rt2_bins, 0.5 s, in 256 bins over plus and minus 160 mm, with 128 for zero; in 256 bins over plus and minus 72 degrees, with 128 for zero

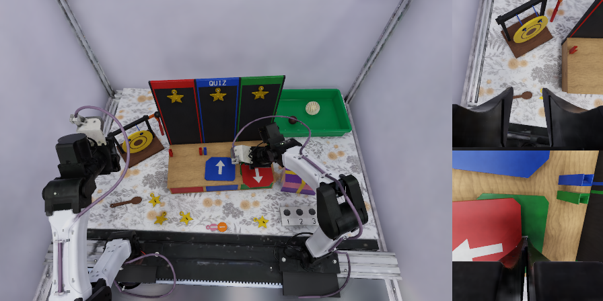R 342 -116 97, 24 50 -83, 93 12 34, 0. L 226 340 303, 81 11 -58, 14 -99 0, 40. Camera -148 -20 999, 51 1 -86, 4 -100 1

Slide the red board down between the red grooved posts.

0 128 128 128 128 128 128 255 128 128 128 128 128 128 134
